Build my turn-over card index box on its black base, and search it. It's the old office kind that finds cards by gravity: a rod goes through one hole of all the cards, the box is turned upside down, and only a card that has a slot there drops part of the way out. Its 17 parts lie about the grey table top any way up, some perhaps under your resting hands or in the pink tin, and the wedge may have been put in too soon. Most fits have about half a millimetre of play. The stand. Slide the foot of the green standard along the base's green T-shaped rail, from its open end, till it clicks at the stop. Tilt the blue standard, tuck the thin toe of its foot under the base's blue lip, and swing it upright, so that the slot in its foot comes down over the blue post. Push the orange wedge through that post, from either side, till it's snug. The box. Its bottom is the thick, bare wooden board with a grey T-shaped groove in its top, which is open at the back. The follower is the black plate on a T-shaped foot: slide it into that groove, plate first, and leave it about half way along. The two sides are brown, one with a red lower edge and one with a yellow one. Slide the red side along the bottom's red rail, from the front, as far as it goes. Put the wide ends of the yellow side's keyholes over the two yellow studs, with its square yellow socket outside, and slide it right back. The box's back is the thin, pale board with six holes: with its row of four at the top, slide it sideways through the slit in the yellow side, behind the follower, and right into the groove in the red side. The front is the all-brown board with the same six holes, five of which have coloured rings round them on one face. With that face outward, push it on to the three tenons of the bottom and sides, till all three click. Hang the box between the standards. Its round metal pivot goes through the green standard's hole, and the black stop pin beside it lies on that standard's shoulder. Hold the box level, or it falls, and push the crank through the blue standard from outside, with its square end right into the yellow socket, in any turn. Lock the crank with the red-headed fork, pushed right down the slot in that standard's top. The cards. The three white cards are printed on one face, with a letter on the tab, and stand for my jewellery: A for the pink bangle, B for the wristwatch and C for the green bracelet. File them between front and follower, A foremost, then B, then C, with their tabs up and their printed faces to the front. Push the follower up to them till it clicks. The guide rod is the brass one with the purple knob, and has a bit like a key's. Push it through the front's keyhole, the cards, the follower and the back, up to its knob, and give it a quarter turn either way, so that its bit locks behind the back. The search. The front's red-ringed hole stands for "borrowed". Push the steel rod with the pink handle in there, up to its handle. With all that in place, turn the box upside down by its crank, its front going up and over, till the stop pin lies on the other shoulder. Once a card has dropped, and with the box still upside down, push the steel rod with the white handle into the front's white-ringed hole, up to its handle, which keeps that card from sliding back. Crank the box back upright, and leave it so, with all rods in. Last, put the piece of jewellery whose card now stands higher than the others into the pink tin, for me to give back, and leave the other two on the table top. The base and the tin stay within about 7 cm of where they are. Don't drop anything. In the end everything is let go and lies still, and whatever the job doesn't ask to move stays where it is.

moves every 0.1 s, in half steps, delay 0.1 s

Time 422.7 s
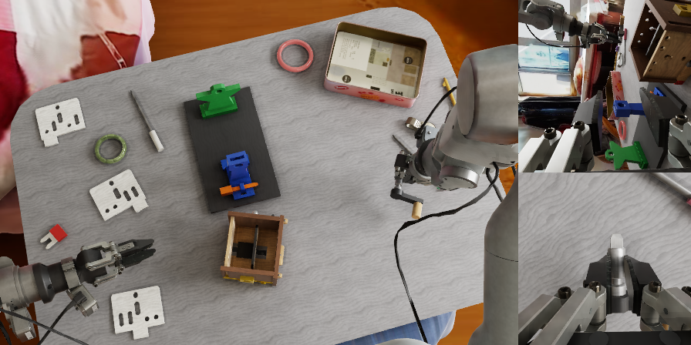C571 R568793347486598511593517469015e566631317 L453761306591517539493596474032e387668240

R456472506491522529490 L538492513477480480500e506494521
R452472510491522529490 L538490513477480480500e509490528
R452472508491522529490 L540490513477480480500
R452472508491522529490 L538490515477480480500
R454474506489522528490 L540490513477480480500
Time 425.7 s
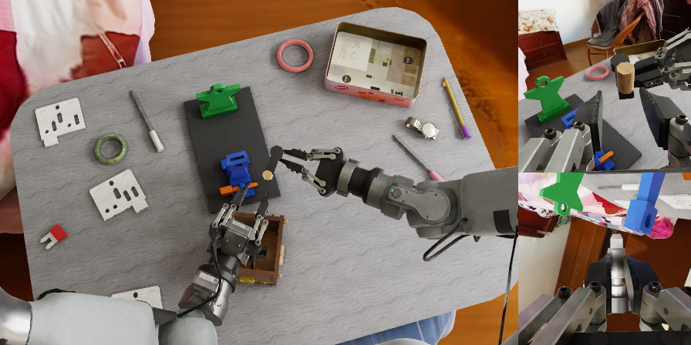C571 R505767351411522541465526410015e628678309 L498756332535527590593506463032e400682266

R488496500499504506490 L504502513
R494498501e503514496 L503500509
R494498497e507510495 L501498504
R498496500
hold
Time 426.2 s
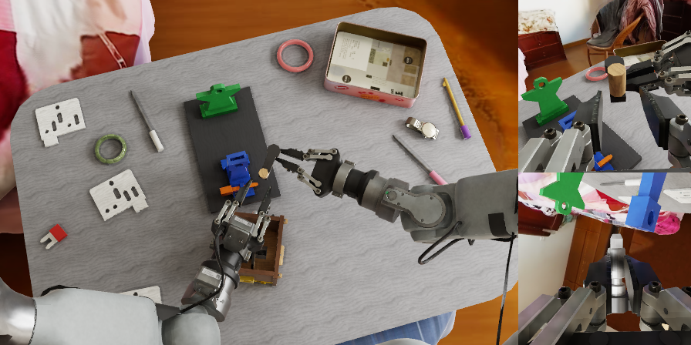C571 R503767351412520543462524411015e628681309 L499757334535527590593506463032e401682267

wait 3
L504504521498498500500
L508508534
L509500528
L506502521
L509504520
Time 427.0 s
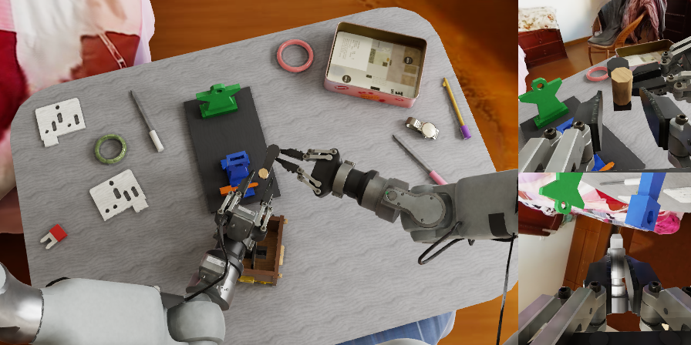C571 R503766351412520543462524410015e628681309 L500758338534528590593505464032e403682269

L509504520
L505504517
L504504511
L504504511
L506504511
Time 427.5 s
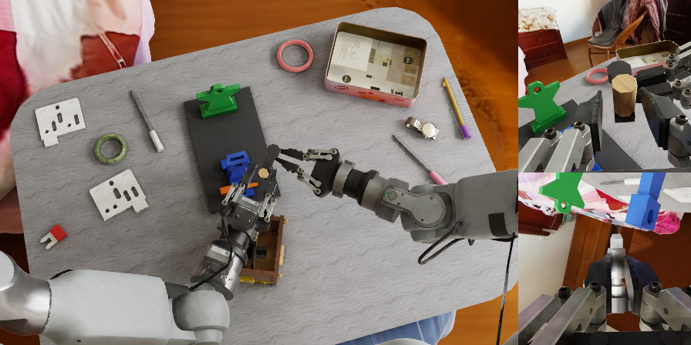C571 R503766351412520543462524410015e628681309 L501759343534528590593505464032e405683272

L506502513
L505502509
L501500504
hold
hold
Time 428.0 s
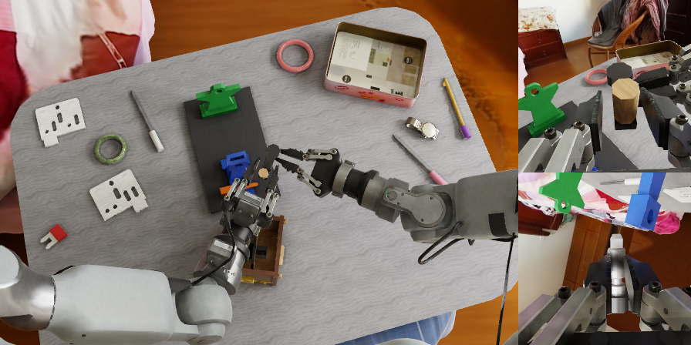C571 R503766351412520543462524410015e628681309 L502759345534528590593505464032e406683273

hold
L500500500500500498469
L500500500500500498469
L500502500500500500480
L500500500500500500485
L500500500500500500485
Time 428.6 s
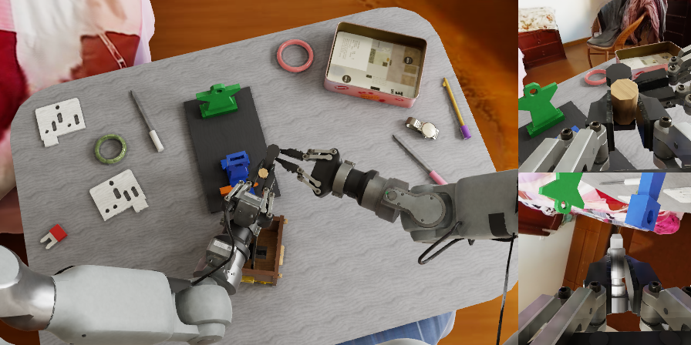C571 R503766351412520542462524410015e628681309 L502759345534527590593504463016e406683273

L500500500500500500485
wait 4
R500500500500500502514
R500500500500500502512
R500502500500500500510
R500504500
R500504500
R500504500
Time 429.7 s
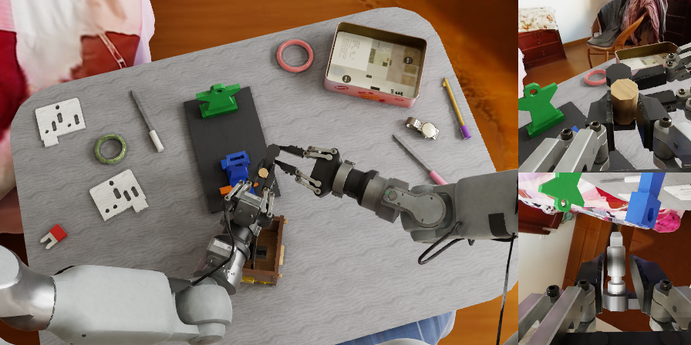C571 R503766351411519542462523410025e628681309 L502759345534527590593504464016e406683273

R500504498
R500504498
hold
R516500493
R526498488
R529496487
R514496492
R511496494
R514496492
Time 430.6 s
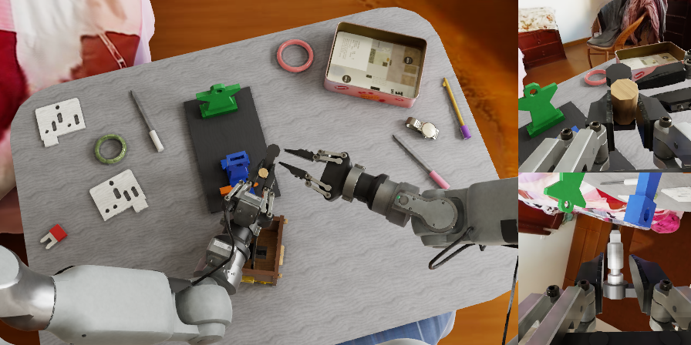C571 R508765349412519543462524411025e632680305 L502759345534527590593504464016e406683273

R516498493e520502479
R512498492e518504481
R511498494
R509498494
R511498494
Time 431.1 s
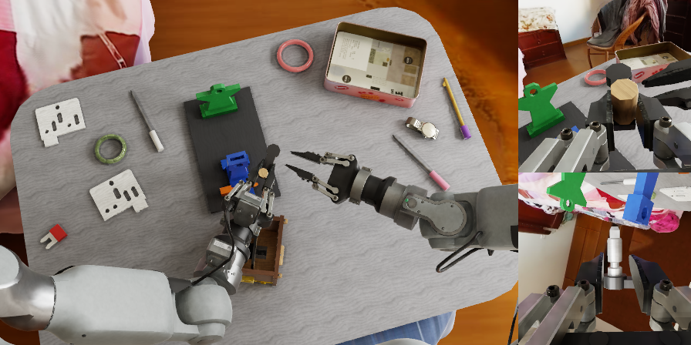C571 R511765348412519543462524411025e635680302 L502759345534527590593504464016e406683273

R507498495
hold
hold
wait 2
R493504481492496488500 L491502496501510514490
R484508463483492479500 L481502493501520527490
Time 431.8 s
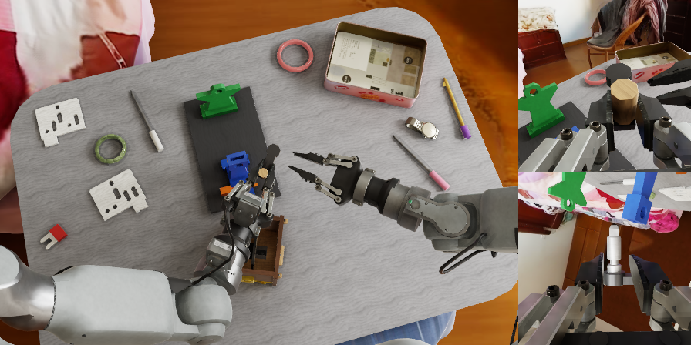C571 R512765346412522542463523410025e636679300 L502760344535528589592506462016e406682272

R475500455481488478500 L473494493503522531490
R475504455482488476500 L473492493503522531490
R479510458484490477500 L475494492503522531490
R475510457484488477500 L475494493503522531490
R477516457482488476500 L475496493503522531490
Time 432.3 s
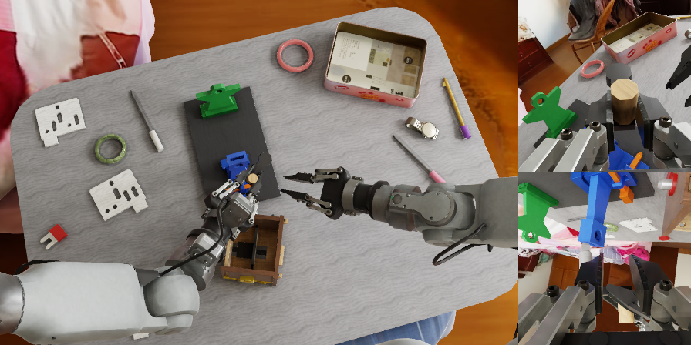C571 R508770335417548528476514404025e636672300 L497761342544538581577530444016e402667268

R477514459484488477500 L473494493503522531490
R479518460484488477500 L473496491501522531490
R476520461482488476500 L475494493503522531490
R470526474487492483500 L475496493503522531490
R465530492494494491500 L477498494503522531490
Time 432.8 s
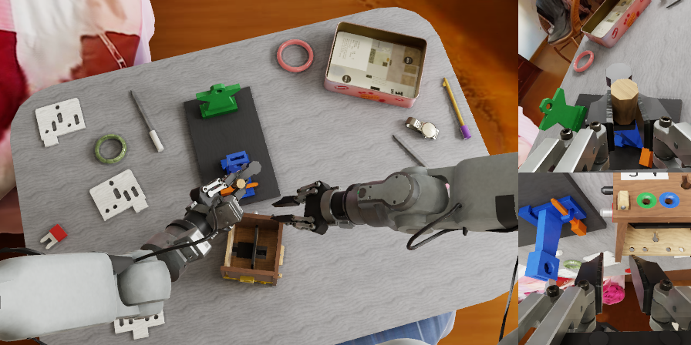C571 R502775324427568510487501401025e628666308 L490761339547551572552549431016e403651264

R482524497497498493500 L475496493503522531490
R496508501 L475496493503522531490e517450487
L474496495502522533490e518452489
L474496495503522531490
L474496497503522531490
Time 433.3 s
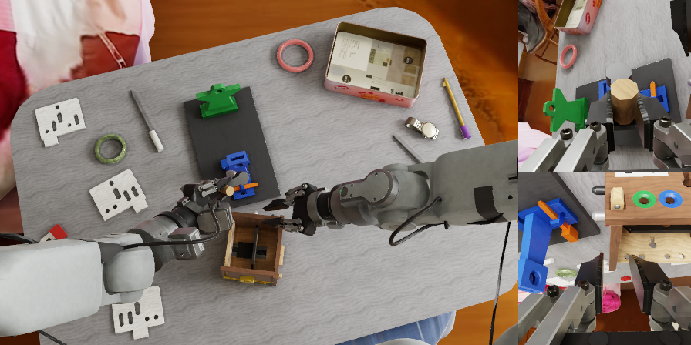C571 R499779324430571508489500401025e621666313 L484762336545564563521561423016e408638262

L472500497503522531490
L474496495503522531490
L472498495502522533490
L477498494503524531490
L477498494503522531490
